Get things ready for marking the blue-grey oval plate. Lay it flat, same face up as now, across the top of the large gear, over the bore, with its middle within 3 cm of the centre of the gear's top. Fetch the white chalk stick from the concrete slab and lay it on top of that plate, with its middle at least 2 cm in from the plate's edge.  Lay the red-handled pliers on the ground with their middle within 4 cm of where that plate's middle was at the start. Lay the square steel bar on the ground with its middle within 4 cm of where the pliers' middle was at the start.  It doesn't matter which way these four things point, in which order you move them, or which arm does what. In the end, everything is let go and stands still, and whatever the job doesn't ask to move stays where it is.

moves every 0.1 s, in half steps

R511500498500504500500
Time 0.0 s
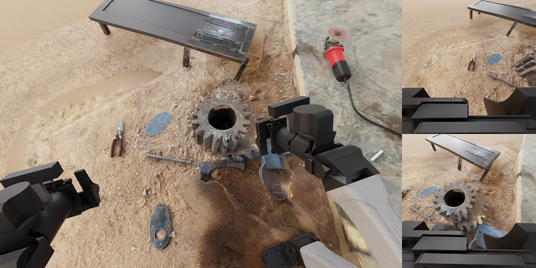C564 R547635309479569570595498531074 L414632267478567571596501529073

R523502496498508501500
R549504489497520503495 L504508510502504499500
R576508484494532502495 L506514522504508499500
R562514483493528501500 L504514520503506500500
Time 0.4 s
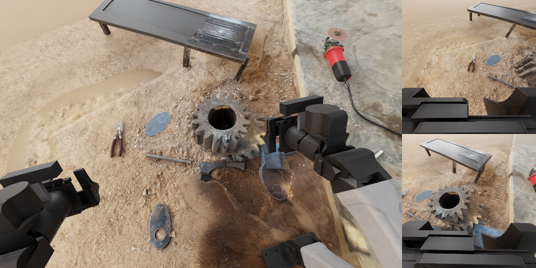C564 R553632309484566574597499522068 L414630268478565573596500529073

R565528475487530501500 L510536539503514497500
R573542468482534500500 L516558555503522497500
R575548464479534500500 L518570556502524496500
R581548461479536500492 L523584562500526494500
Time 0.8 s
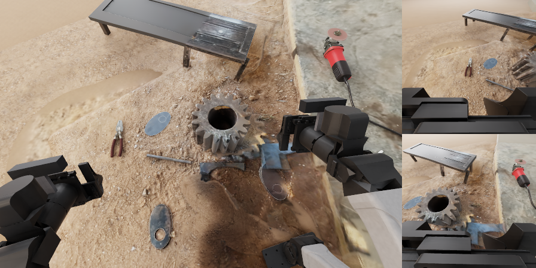C564 R563631309494565576600500507067 L415634275483561577597498522073

R574546460477534501492 L525580568503530495500
R576546460477536501500 L527576577507532496500
R578546458479538503500 L530578580507536496500
R577546457479538503495 L533580580509536495500
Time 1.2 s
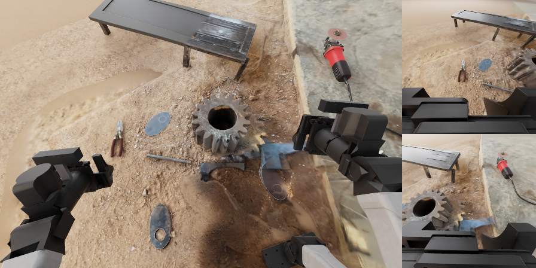C564 R575632307506567574599502490060 L417642287495558581599496509073

R574546457479536503500 L533578577510536496500
R574546457477536504494 L535578576510536496500
R571546457477536504500 L535578576510538496500
R571546457478538506500 L533578575510538496500
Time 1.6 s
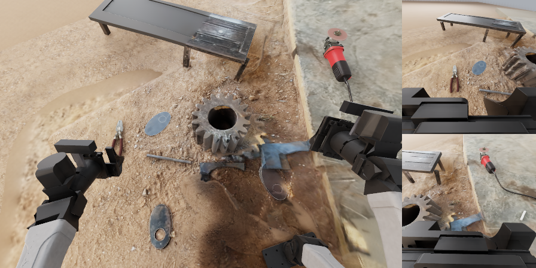C564 R587633304518569570596503472052 L420651299509553584600494493073

R571546459478538506500 L533574575512536495500
R571546462477538507500 L533564577514536495500
R569546463477536507500 L533552583519536497500
R569546466475536508493 L533544586520538498500
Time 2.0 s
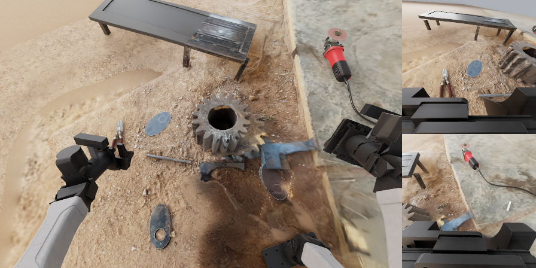C564 R599635301529572563589503455051 L423662310524549584597491478073

R570538468478538508493 L533544586520538498500
R570530468483538507500 L534548582519536497500
R571528469483538507500 L533556577516536497500
R571528469483536507495 L535560573516536497500
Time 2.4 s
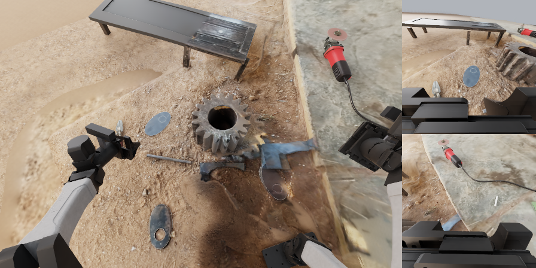C564 R611637299539574555580503440045 L426669323537541583592492462073

R566530472484534509500 L535560568513534497500
R546530473485526508500 L530548546509528498500
R537528476485524508496 L529544536507524499500
R533526479485522508500 L526540530506522498500
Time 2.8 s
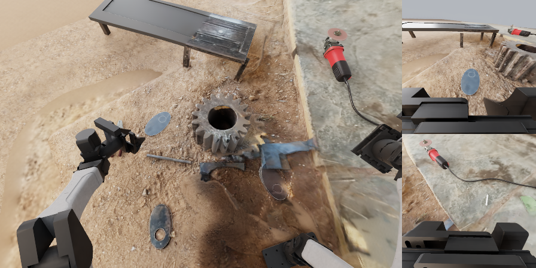C564 R619638297544575548572503430036 L428673332548535581587494451073

R535526480485522508500 L524544530506520498500
R530528476485520508505 L521550524503518497500
R524528476485516508500 L522552516499514498500
R518526479487514509500 L519548513497512497500
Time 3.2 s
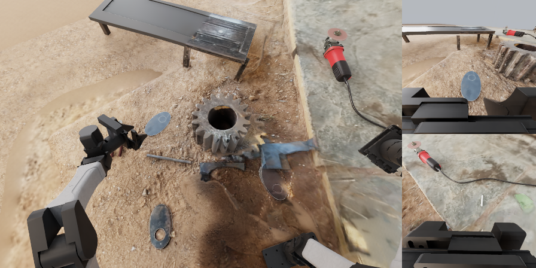C564 R624638296547576544566502425036 L430675337553532579584496446073

R517526480487512509500 L521544511499512498500
R514526480487512509500 L518544511497512497500
R514528480487512509500 L516548510496512498500
R513528481487512509500 L517550507496510498500
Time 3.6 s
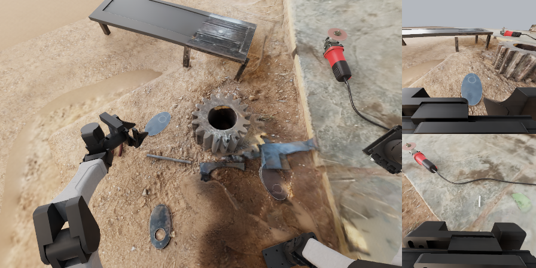C564 R627638296549576542564502423036 L430676340556529578582498442073

R510528481487510506500 L516550500493508498500
R504526483487508506500 L516548494492506497500
R501526483488508508500 L515544492493506498500
R500526484488506508500 L513542494493504498500
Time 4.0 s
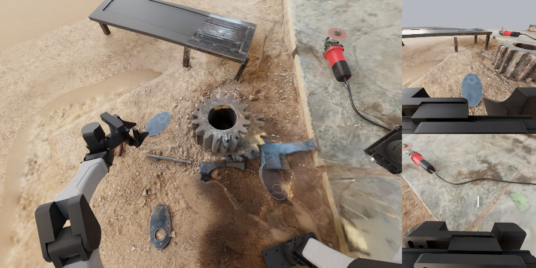C564 R628638295549577541562502422036 L431676340557529577581498441073

R500526484488506508500 L513544494493504498500
R500526484488506508500 L513544494493504498500
R500522484488506508500 L510540494493504498500
R499516487491504505500 L507526496
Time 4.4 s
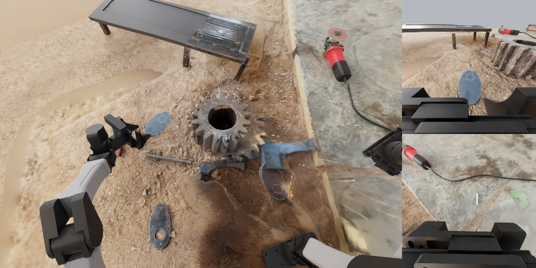C564 R628641294548580537561500421036 L432682340558531575580495440073

R499506493 L503508497
L500496500
L500494500
L498494501
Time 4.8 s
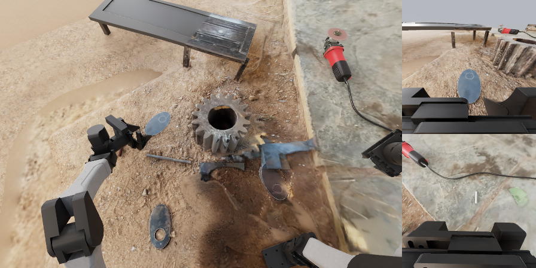C564 R627641293548581535560500420036 L432683339559531575580495440073

L498494501
L498494501
L499496498
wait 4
L507508502
L514518507
L514528507
L511534506
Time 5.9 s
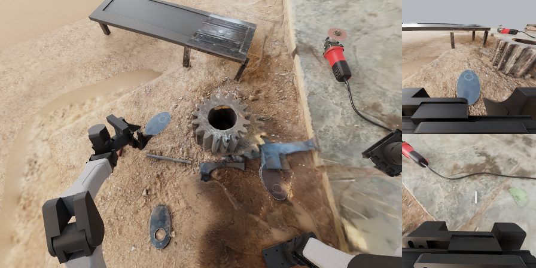C564 R627641293548581535560500420036 L434683340559531574579495439073

L505542506
L498546504
L497546505
L497544505
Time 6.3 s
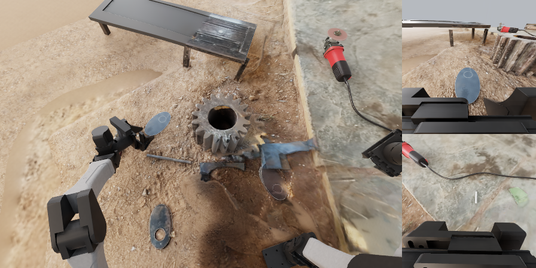C564 R627641293548581535560500420036 L435687340560531574579495439073

L502536509
L506532513
L512532514
L516534515
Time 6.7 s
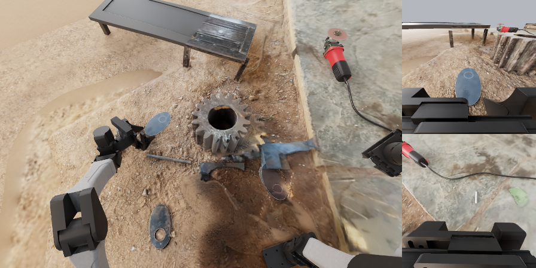C564 R627641293548581535560500420036 L435687341560530574578497438073

L517536514
L516536515494496500500
L516536515493496498500
L517536514492494497500
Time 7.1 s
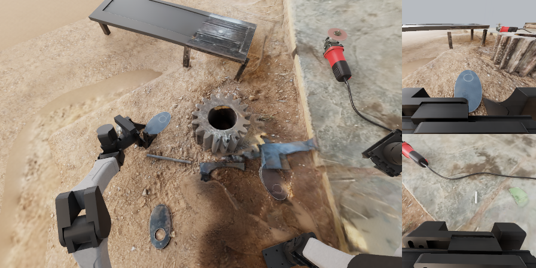C564 R627641293548581535560500420036 L437688344560529574578499437073

L519536510490494498500
L521536508489494496500
L524536509489496496500
L526536509489496496500
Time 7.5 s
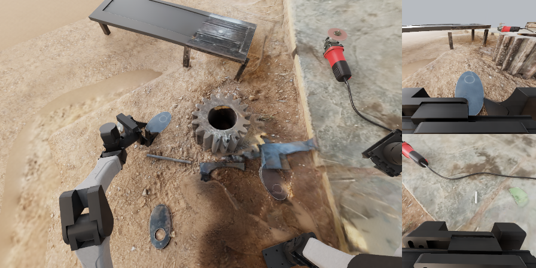C564 R627641293548581535560500420036 L439688346559528575579500438074

L522536504489498496500
L518536500489496496500
L514538495488496495460
L510538494488496495460
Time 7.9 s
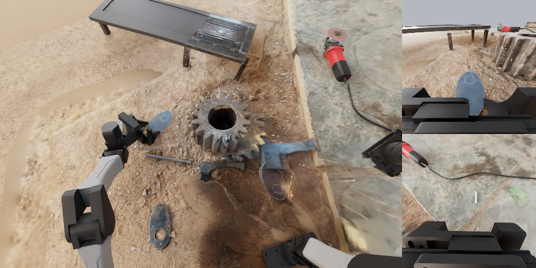C564 R627641293548581535560500420036 L440687348559528575579500438072

L510538494488498495460
L510536494488498495460
L510536494488498495460
L511536491487498498490
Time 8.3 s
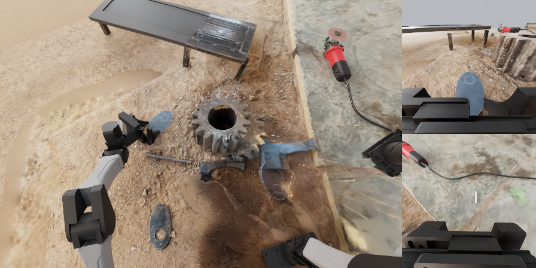C564 R627641293548581535560500420036 L440687348559528576579500438072

L509522489495498497490
L508508491500498497490
L509494489505498493490
L508482491508498491490
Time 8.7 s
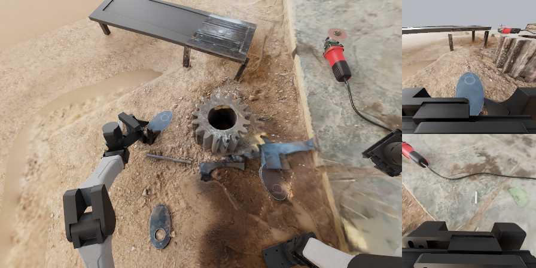C564 R628641293548580535560500420036 L440687348559526577579500439072

L506452489506500492490
L506422489502500493490
L508390488
L507358486
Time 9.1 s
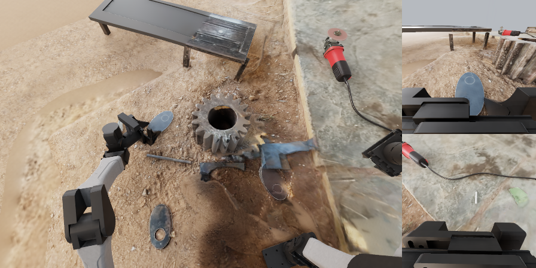C564 R628641293548580535560500420036 L441686347559527576580495440072

L508330485506502500490
L502338493514502501490
L494356500520500504490
L494348500522500504490
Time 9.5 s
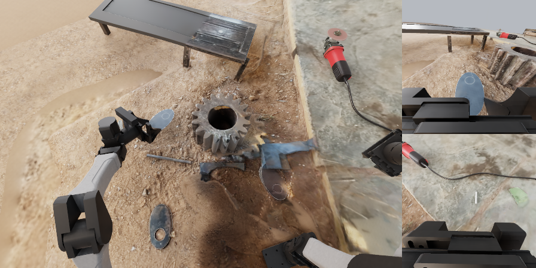C564 R628641293548580535560500420036 L443677345560530574579491440072

L496336490518500505490
L496344493518500505490
L494350500525500507490
L494332500528500508490
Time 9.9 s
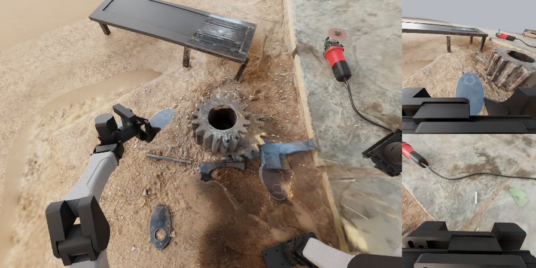C564 R628641293548580535560500420036 L444671342560533573579488440072

L493350501528500508490
L495328494526500509490
L493336501529500509490
L493346504531500508490
